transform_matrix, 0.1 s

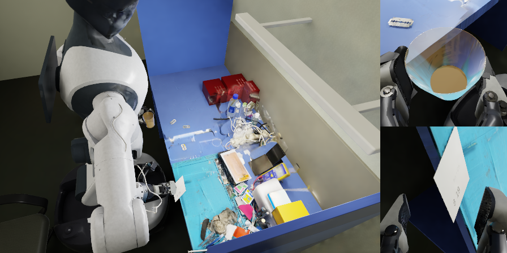R 131 -285 35, 72 22 -66, 69 -34 64, 74. L 109 156 35, 68 -69 -26, -71 -70 0, 68. Camera 116 -694 935, 17 62 -76, 96 -27 0
right matrix: 0.084 0.693 0.716 0.131 0.914 -0.340 0.221 -0.285 0.396 0.636 -0.662 0.035; gripper: 0.074
left matrix: 0.182 -0.710 0.681 0.109 -0.184 -0.705 -0.685 0.156 0.966 0.000 -0.259 0.035; gripper: 0.068

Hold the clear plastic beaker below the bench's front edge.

right matrix: 0.046 0.664 0.746 0.125 0.924 -0.312 0.220 -0.283 0.379 0.679 -0.628 0.032; gripper: 0.076
left matrix: 0.173 -0.707 0.685 0.111 -0.177 -0.707 -0.685 0.153 0.969 -0.003 -0.247 0.026; gripper: 0.050
